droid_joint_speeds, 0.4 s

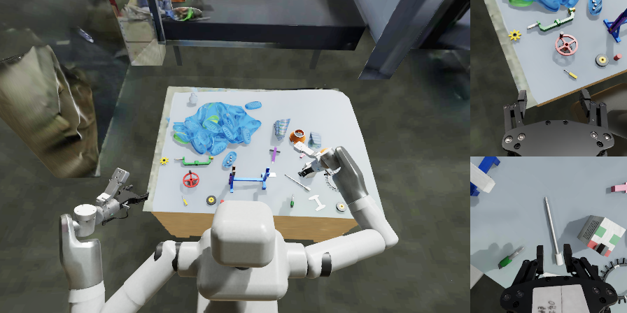R joints 55 67 -51 -99 26 68 53, 456 -306 153, 28 22 -94, 69 -72 4, 25. L joints 75 43 -102 -129 -58 58 -56, 255 412 322, 68 -25 -68, -35 -94 0, 70. Camera -122 19 1243, 51 1 -86, 3 -100 1

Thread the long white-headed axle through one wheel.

[0.52, -0.34, -0.77, 0.40, -0.41, -0.04, 0.37, 0.65, 0.00, 0.00, 0.00, 0.00, 0.00, 0.00, 0.00, 0.00]
